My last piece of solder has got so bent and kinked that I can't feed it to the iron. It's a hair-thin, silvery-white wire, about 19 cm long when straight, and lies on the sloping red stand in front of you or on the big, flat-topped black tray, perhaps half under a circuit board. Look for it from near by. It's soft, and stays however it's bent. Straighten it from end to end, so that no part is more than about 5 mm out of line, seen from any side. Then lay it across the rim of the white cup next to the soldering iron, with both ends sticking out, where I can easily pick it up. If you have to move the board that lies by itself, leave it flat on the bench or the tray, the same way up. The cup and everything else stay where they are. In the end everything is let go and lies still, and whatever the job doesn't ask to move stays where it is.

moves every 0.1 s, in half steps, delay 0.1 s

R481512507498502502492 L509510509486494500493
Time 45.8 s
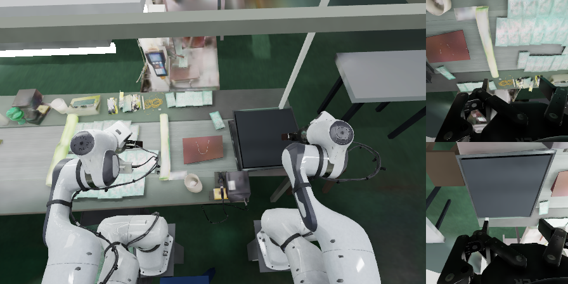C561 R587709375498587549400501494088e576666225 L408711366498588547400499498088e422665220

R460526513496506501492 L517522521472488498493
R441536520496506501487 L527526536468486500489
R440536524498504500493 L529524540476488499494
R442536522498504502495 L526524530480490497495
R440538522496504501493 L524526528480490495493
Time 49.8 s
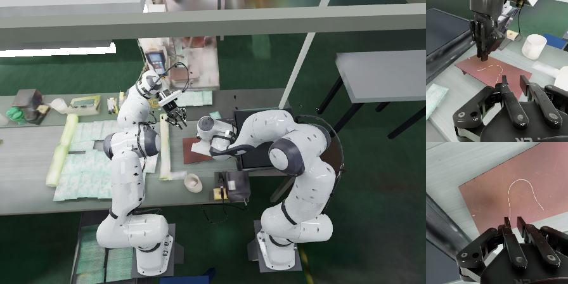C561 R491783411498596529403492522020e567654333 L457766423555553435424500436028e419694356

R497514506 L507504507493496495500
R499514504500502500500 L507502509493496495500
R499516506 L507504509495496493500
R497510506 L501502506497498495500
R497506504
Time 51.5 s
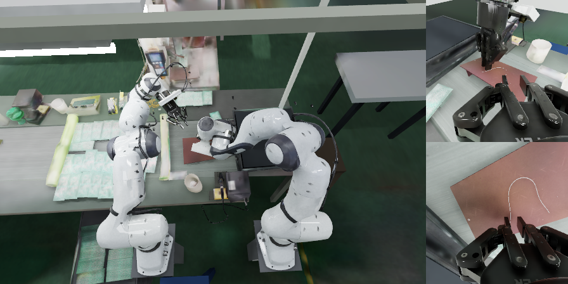C561 R490789414498596528403492522020e566659339 L458767425559547434425500433028e417703359

R499508504
R500508502
R498508502
R498506502
R498506502
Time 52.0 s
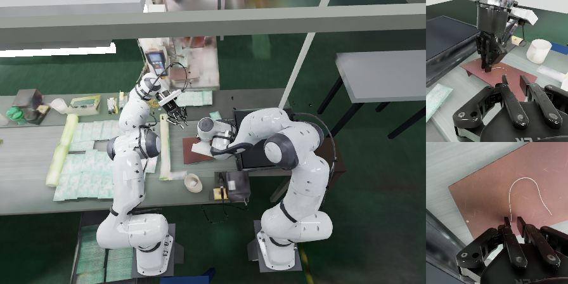C561 R490790414498596529403492522020e566660340 L458767425559547434425500433028e417703359

R500508502
R499508504
R499508504
R497506504
R498508502
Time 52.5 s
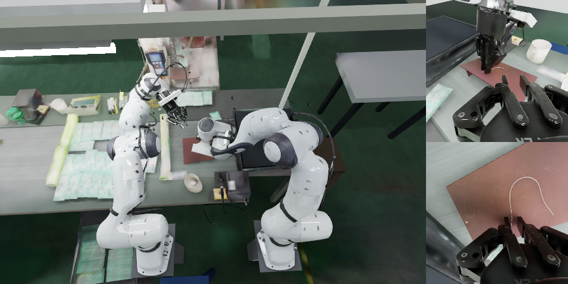C561 R490792415498596529403492522020e566661341 L458767425559547434425500433028e417703359

R498508502
R500508502
R500508502
R500500500
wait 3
R500500500500500500480
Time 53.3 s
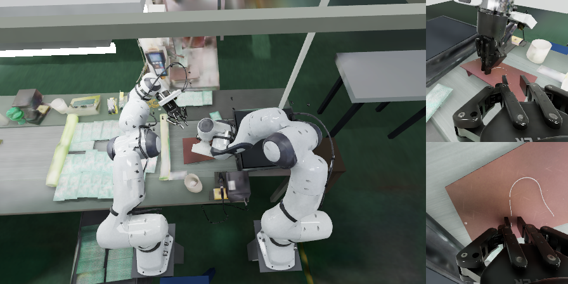C561 R490792415498596529403492522020e566661341 L458767425559547434425500433028e417703359

R500502500500500500480
R500502500500500500483
R500504500500500500493
hold
hold
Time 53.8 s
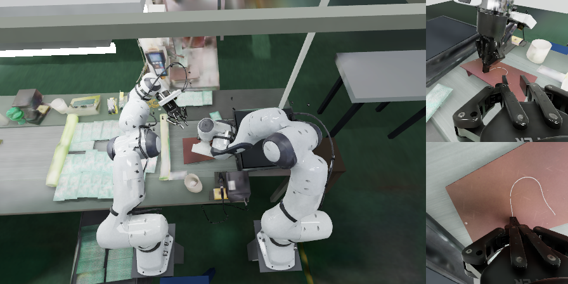C561 R490792415498596529403492522000e566660341 L458767425559547434425500433028e417703359

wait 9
R500500500
hold
hold
hold
hold
hold
hold
hold
R501490496498498500500
R501480494496496499500
R502464488486488498500
R504456484478480497500
R503452490472478496500
R504452499473478494500
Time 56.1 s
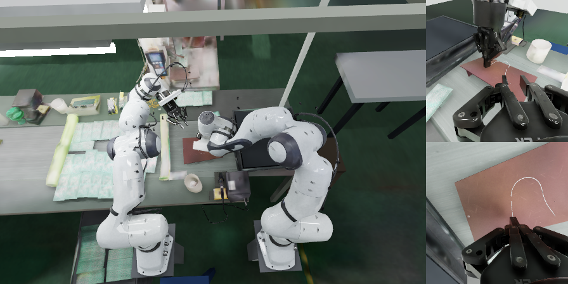C561 R490784413497599516401495511000e569659340 L458767425559547434425500433028e418701358

R500464498475480494500 L517514480
R498476500478484495500 L531526464
R500488500484486496500 L539532455
R500492500490492497500 L522516475
R500494500 L510512483
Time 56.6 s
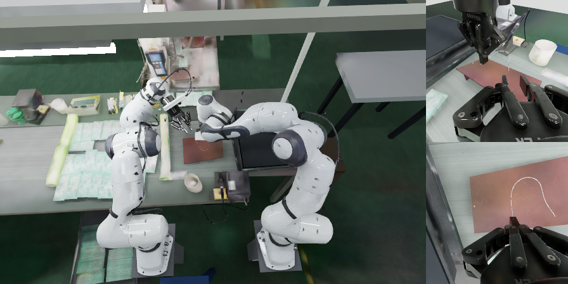C561 R490779414500600500400500497000e572661343 L465771418559547434425500434028e420694356

L510512483
L517516478500498500500
L517510482
L510506487
L508506489
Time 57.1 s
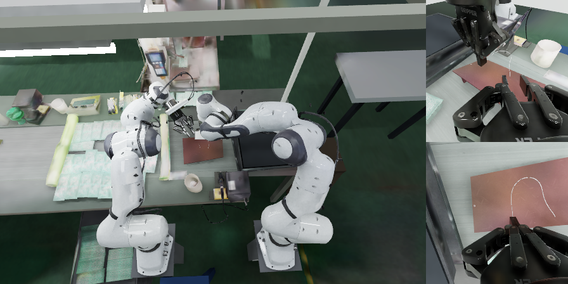C561 R490779413500600500400500497000e572662343 L467774415559547434426499433028e421689355

L510508489
L512508489
L510506489
L505502493
L503500496
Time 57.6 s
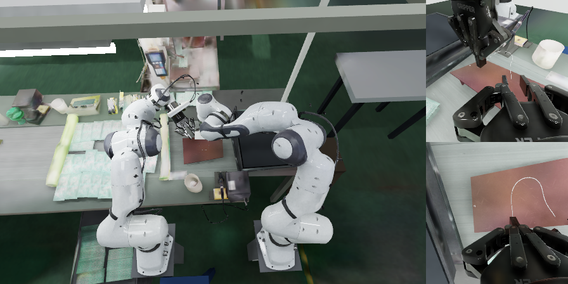C561 R490779413500600500400500497000e572662343 L469776412559547434426499433028e422688354

hold
hold
hold
hold
hold
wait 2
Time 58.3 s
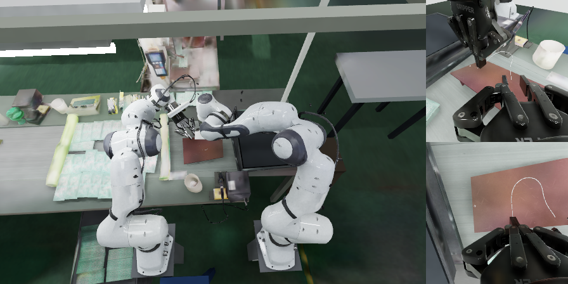C561 R490779413500600500400500497000e572662343 L470776412559547434426500433028e422687354

hold
L508508489500500500495
L515512480500502500495
L517514476
L510506489
L505504493
L505506493
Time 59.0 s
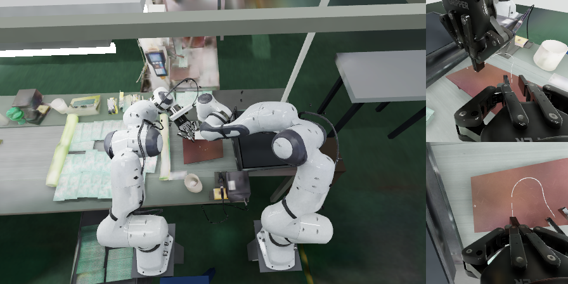C561 R490779413500600500400500497000e572662343 L472778409559547434425499434023e424685353

L510508489
L512506489500502500500
L510506489
L509508491
L505506495
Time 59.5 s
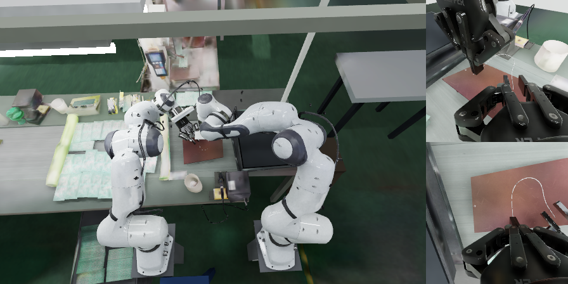C561 R490779413500600499400500497000e572662343 L475780406558547433425499434023e424684352

hold
hold
L500498500498502500477
L500500498498502500477
L500500500500500500480
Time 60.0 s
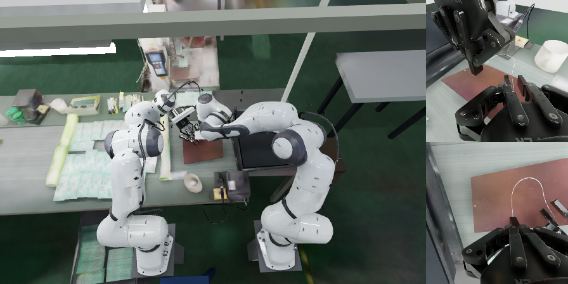C561 R490779413500600499400500497000e572662343 L475780406558546433424499435010e425684352

L498500502500500500491
hold
hold
hold
hold
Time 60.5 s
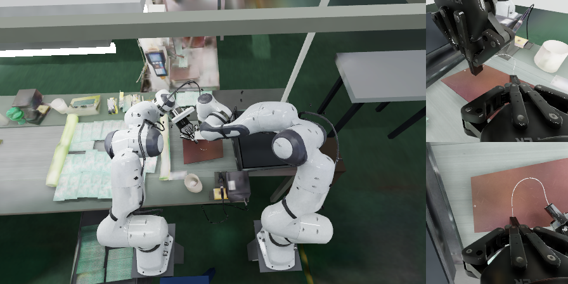C561 R490779413500600499400500497000e572662343 L475780406558546433424499435001e424684352

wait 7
R500500500500500500514
R500500500500500500513
R500500500500500500510
hold
hold
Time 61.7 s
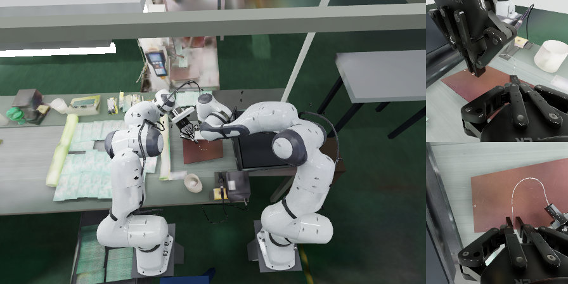C561 R490779413500600499400500497013e572662343 L475780406558546433424499435001e424684352

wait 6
R500506500
R500512500
R500512500
R500512502
R500512502
R498510500
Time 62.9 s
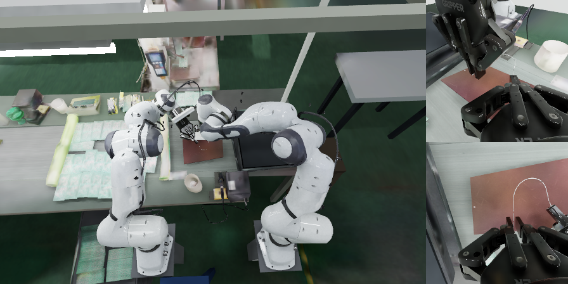C561 R491781413500600499400500497013e572663344 L475780406558546433424499435001e424684352

R498506500502500500487
R500500500502500500487
R502500500500500500490
hold
hold
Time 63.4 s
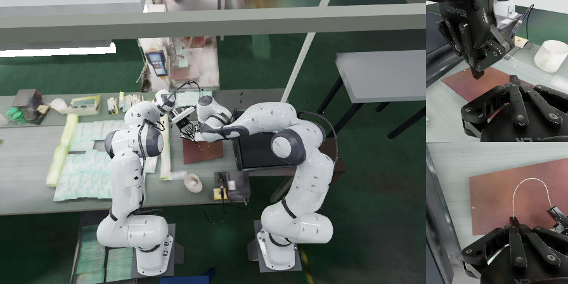C561 R490782413500600500400500497001e572663344 L475780406558546433424499435001e424684352

hold
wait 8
R506500501500518500499 L496500497500490500499
R512500502500534500499 L490500497500480500499
R518498500502538498499 L485500494502474500499
R517498494502538498499 L485498492502474500499
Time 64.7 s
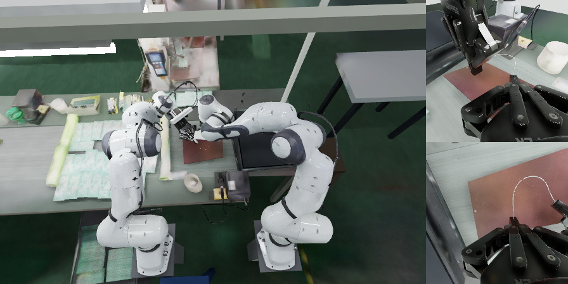C561 R492782414500600499401500516001e572662343 L473780406565546439432499427001e422680350

R517500492502540500499 L491500493502474500499
R515500494502540500499 L491500491500474500499
R517500492502538500499 L487500490500476500499
R514498490500538500499 L489498490502476500499
R514498488500538500499 L491500491502476500499
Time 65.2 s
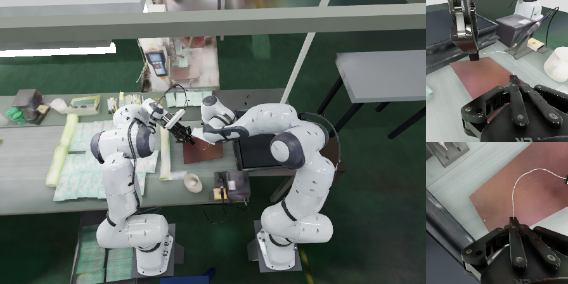C561 R496781412500600499413500550001e570658339 L470780404576546455450498414001e419671344

R516500490502538500499 L491500491502474500499
R514500488502538498499 L491500491502474500499
R512500486502540498499 L491498493502474500499
R512498487500540500499 L493498491502476500499
R512498487502538500499 L493498493502476500499
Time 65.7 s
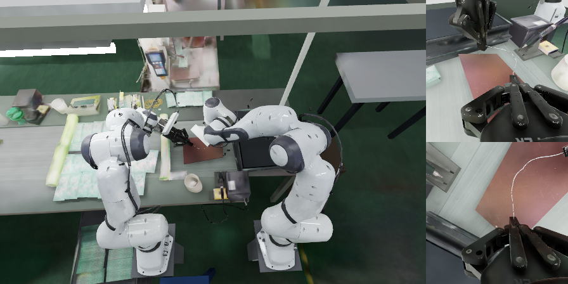C561 R499781409500600499437501578001e569655335 L468780403584547473470499405001e418663337

R512500487502538500499 L493500493502476500499
R508500485502538498499 L493500493502474500499
R506500487500538500499 L495498495502474500499
R508498489500540500499 L497498495502474500499
R507498491502540500499 L498498498502476500499
